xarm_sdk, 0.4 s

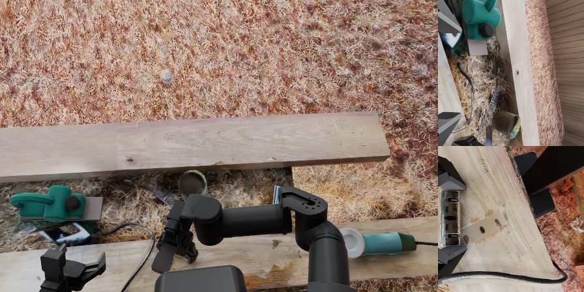R 238 95 70, -29 13 -95, 40 92 1, 82. L 256 330 198, 79 -22 -57, -26 -97 1, 107. Camera 46 -43 1264, 42 -1 -91, -7 -100 -2
right.set_servo_cartesian([237.5, 95.5, 70.0, 179.6, -18.3, 156.8])
right.set_gripper_position(652)
left.set_servo_cartesian([255.9, 330.0, 198.2, 179.3, -55.5, -14.5])
left.set_gripper_position(850)

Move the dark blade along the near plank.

right.set_servo_cartesian([242.5, 75.7, 96.0, 180.3, -18.3, 147.2])
right.set_gripper_position(327)
